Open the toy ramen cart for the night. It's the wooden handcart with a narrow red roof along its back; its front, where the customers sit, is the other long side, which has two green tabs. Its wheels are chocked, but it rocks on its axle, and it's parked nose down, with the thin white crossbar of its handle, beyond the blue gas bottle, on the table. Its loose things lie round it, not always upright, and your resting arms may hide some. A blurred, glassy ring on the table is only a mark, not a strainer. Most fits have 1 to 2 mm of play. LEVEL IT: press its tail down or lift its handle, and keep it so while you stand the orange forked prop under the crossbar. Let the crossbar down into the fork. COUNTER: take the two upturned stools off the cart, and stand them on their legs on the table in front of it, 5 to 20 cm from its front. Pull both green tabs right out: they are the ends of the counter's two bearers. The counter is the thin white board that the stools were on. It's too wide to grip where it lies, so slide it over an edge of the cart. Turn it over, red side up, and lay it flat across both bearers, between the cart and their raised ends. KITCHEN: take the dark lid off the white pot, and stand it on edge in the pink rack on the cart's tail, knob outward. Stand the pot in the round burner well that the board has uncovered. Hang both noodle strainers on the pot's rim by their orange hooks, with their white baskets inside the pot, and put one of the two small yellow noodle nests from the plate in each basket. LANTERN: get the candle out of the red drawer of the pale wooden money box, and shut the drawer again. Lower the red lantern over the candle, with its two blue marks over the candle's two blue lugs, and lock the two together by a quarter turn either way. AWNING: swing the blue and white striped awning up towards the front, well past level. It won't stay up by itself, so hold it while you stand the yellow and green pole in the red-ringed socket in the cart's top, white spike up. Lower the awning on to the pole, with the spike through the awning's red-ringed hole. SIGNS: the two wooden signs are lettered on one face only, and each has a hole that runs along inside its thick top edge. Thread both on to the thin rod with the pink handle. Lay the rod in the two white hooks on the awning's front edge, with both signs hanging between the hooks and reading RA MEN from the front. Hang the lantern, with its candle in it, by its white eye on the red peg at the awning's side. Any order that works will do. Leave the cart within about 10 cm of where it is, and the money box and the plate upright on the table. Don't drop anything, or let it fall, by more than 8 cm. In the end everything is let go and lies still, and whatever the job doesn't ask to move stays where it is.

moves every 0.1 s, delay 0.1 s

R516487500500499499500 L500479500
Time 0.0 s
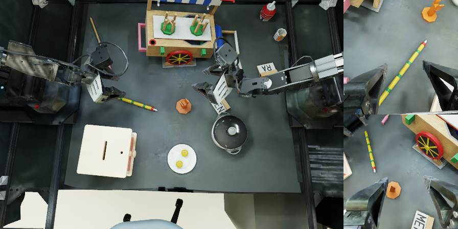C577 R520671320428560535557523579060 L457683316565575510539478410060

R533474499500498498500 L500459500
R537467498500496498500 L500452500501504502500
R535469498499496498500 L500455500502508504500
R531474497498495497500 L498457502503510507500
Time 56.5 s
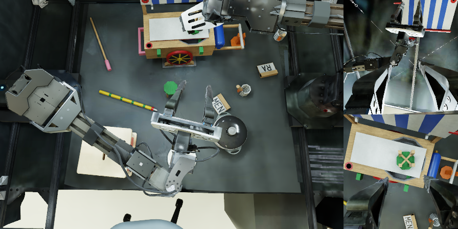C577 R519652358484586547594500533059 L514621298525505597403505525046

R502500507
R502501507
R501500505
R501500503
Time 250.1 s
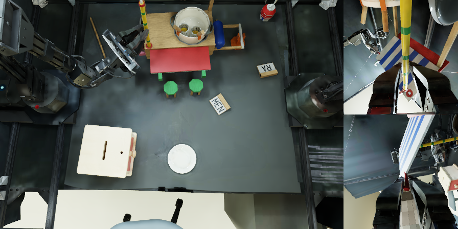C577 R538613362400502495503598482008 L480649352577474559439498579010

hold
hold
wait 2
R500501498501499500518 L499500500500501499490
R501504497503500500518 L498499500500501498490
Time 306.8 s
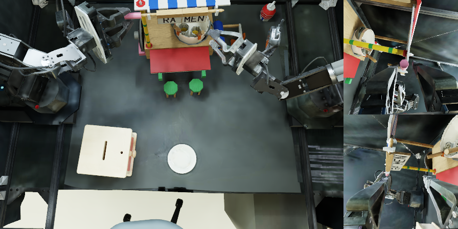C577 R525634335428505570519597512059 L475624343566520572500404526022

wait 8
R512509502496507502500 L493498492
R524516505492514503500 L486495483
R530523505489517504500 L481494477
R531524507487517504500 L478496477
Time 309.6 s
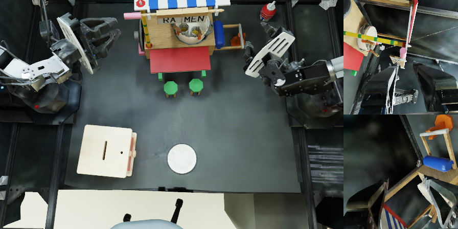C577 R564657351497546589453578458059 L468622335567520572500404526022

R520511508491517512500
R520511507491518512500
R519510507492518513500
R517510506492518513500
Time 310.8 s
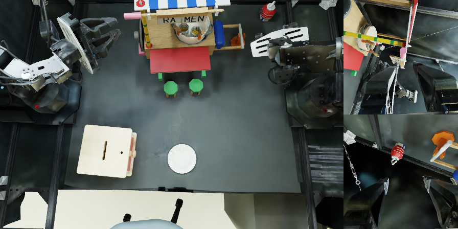C577 R581666358521573566406533493059 L468622335567520572500404526022

R495505491494517513500
R480502479493515513500
R477501477494510509500
R475501474493509509500
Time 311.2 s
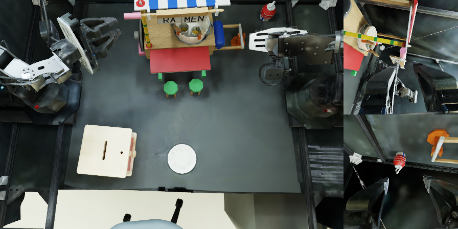C577 R579667356522579558402521508059 L468622335567520572500404526022

R473501471493511510500
R476501474494510508500
R474502473494510508500
R472502470493511510500
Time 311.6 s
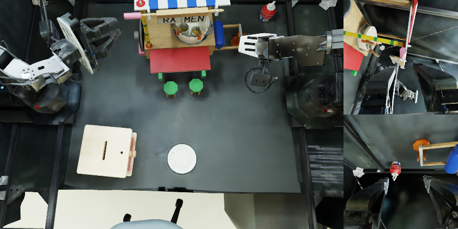C577 R569666347520585549403510521059 L468622335567520572500404526022

R476502474494509509500
R474501473493509509500
R472502470492511510500
R475501473493510509500
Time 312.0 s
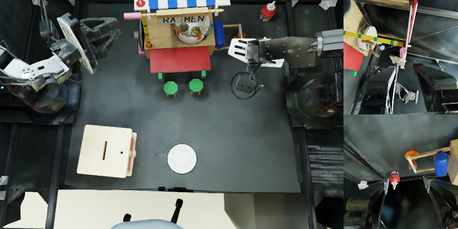C577 R560667339515590540406501533059 L468622335567520572500404526022

R475502472494510509500
R472502470493511510500
R475502472494509509500
R473502471493509509500
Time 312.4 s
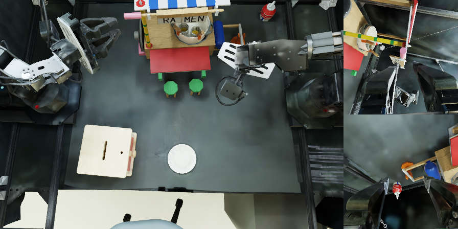C577 R552667331511593534410495543059 L468622335567520572500404526022

R470502469492511511500
R474501473493510510500
R473502471493510510500
R471502469493511511500
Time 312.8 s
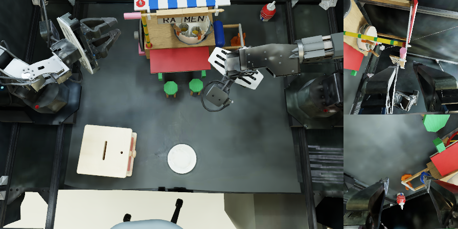C577 R543668323504596526418488556059 L468622335567520572500404526022

R474502472494509509500
R473502471493509510500
R470501469492511511500
R474501472493510510500
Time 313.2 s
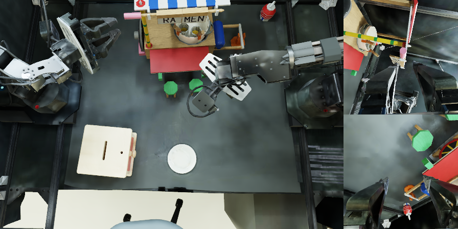C577 R534669316498598521426484565059 L468622335567520572500404526022

R473501470493510510500
R470501467492511511500
R474500471493509510500
R473500470493509511500
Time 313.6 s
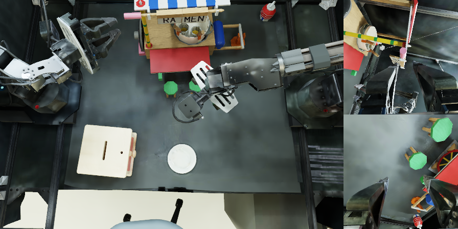C577 R525670307490598515437482575059 L468622335567520572500404526022

R470501468492511512500
R473501471493510511500
R473500469493510511500
R470500467492511511500
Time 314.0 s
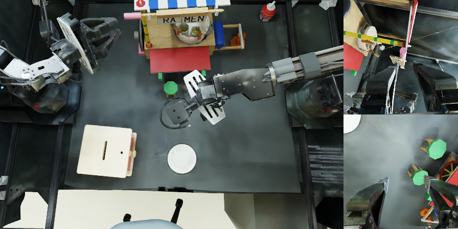C577 R516672299479597511450480584059 L468622335567520572500404526022

R473500471493509510500
R473500470493509511500
R470500468492511512500
R473499470492509511500
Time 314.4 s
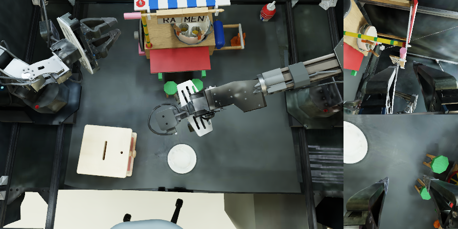C577 R506675290470595508464481591059 L468622335567520572500404526022

R473499469492509511500
R470499468492511512500
R474498471493510511500
R473498469493509511500
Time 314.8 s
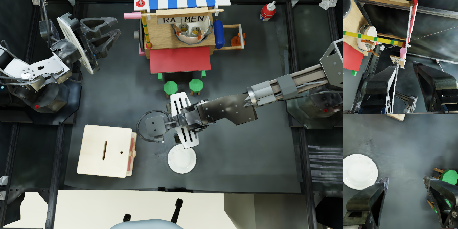C577 R498677282461592506478484596059 L468622335567520572500404526022

R470498468492510512500
R473497471493509511500
R473497470493509512500
R471498468492510512500
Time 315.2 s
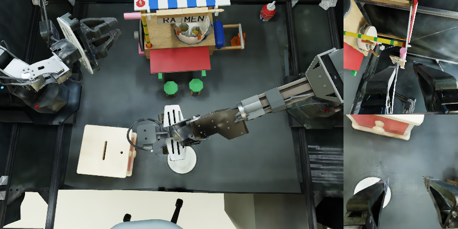C577 R489680275452588507492488599059 L468622335567520572500404526022

R474497470493509511500
R477494472493507511500
R479494475494506510500
R481493478494505509500
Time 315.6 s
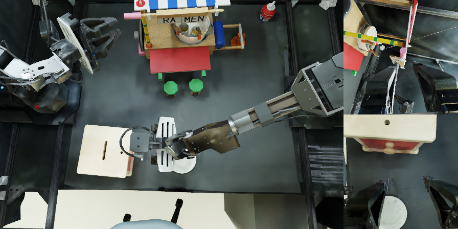C577 R482682268445583508502492600059 L468622335567520572500404526022

R485493481495504507500
R487491483495504506500
R489490484495503506500
R492488486496502505500
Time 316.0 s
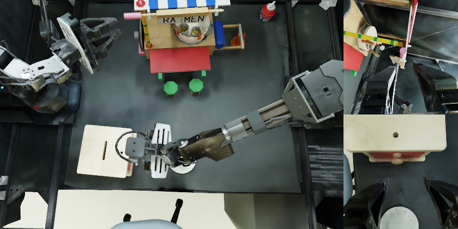C577 R477684264441580509509496600059 L468622335567520572500404526022

R493490488497501504500
R493492490497500504500
R493494493497500503500
R493494493497500503500
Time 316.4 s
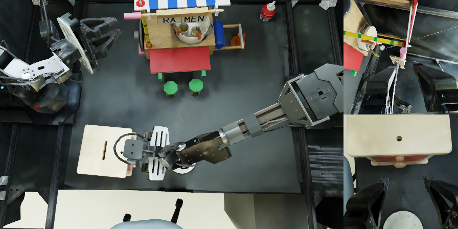C577 R475685263440580509510496599059 L468622335567520572500404526022

R494492493497500503500
R495489494497500503500
R497487494497500503500
R497487494497500503500
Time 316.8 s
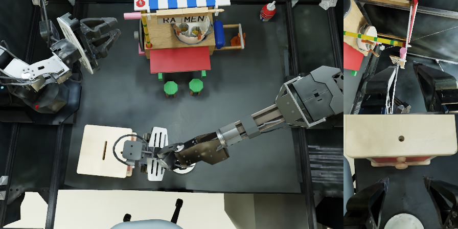C577 R475687263440580509509496599059 L468622335567520572500404526022

R497487494497500503500
R497487495497501503500
R497487495497501503500
R498489496498500502500
R499490497
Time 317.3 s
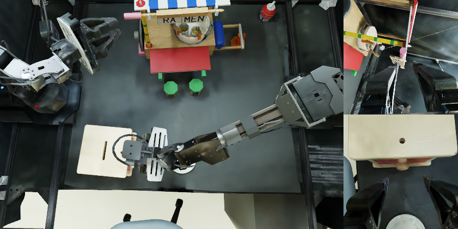C577 R474686262440579508510498599059 L468622335567520572500404526022

R499490498
R500493498
R500497499
R500498499
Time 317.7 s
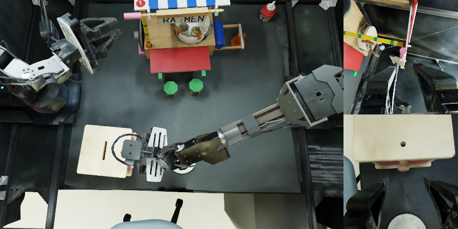C577 R474684262439579507510499599059 L468622335567520572500404526022

hold
hold
hold
R495508500500500501487
R490513500500500502487
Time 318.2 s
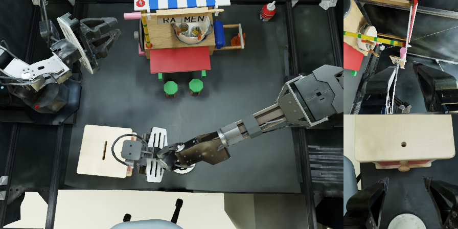C577 R473683261438578507510499600054 L468622335567520572500404526022

R489516501500500501493
R491523502
R493525504
R493523505
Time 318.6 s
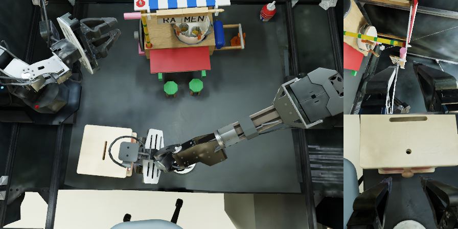C577 R470684260436577506509500600047 L468622335567520572500404526022

R494523506
R493521507
R494521507
R494520507
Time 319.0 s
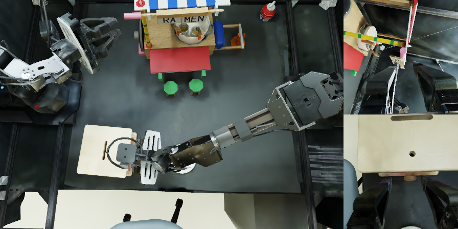C577 R468687260436577506509500600047 L468622335567520572500404526022

R496519508
R497517507
R498515507
R499514507
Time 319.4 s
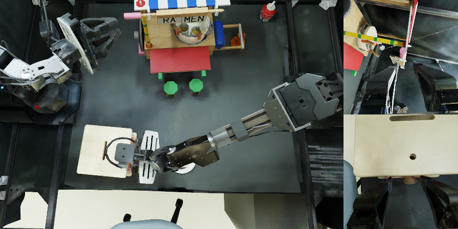C577 R467689260436577506509500600047 L468622335567520572500404526022

R500515507
R500515508
R500511506
R500507504
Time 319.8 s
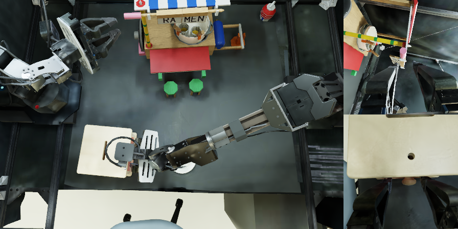C577 R467691261437577506509499600047 L468622335567520572500404526022

R501504501
hold
hold
hold
R501501500500500500466
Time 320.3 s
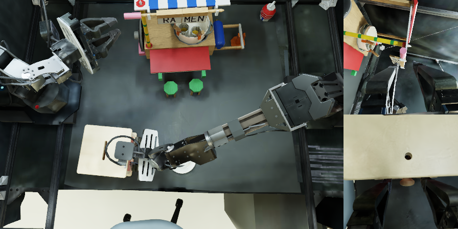C577 R467692262437577507510499600047 L468622335567520572500404526022

R501501500500500500466
R501500500500500500480
R501500500500500500490
R501501500500500500490
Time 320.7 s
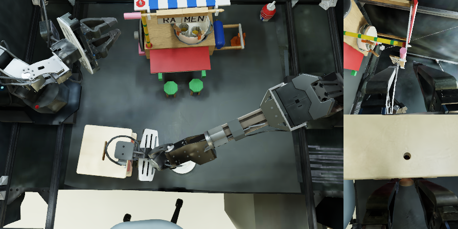C577 R467692262437577507510499600025 L468622335567520572500404526022

R501500500500500500490
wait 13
R514501499
R526502498
R535501498
R537501497
R536501498
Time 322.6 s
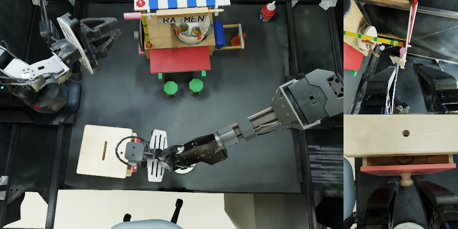C577 R476692261436577506509499600025 L468622335567520572500404526022

R531501498
R526501499
R517502499
R515502499
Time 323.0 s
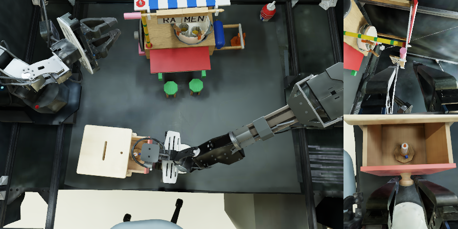C577 R484692260436577506509499600025 L468622335567520572500404526022

R515502499
R514501500
R513501500
R512502500
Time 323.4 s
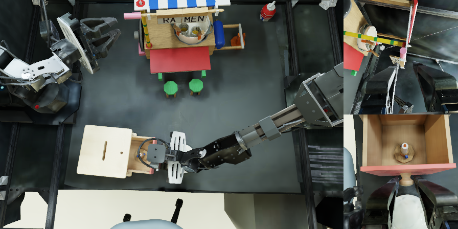C577 R488692260436577506509499600025 L468622335567520572500404526022

R512502500
R512502500
R510502500
R507501501
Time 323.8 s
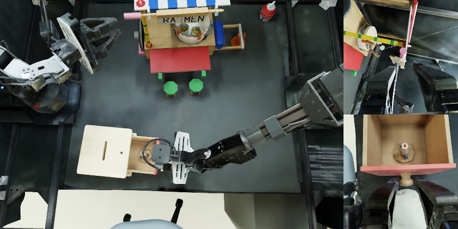C577 R491692260436577506509499600025 L468622335567520572500404526022

R505502500
R504502500
R504502501
R504502500
R503502500
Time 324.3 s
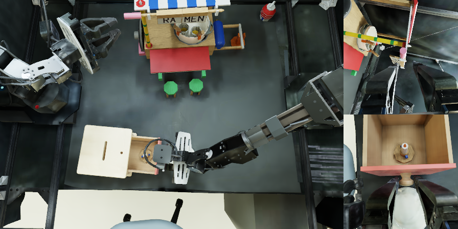C577 R491692259436577506509499600025 L468622335567520572500404526022

R502501500
hold
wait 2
R500502501500500500514
R500501501500500500514
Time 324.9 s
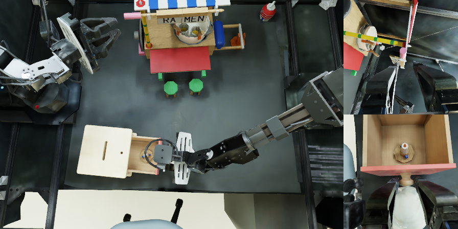C577 R492692260437577506509499600027 L468622335567520572500404526022

R499500500500500500510
hold
R498498499
R498498499
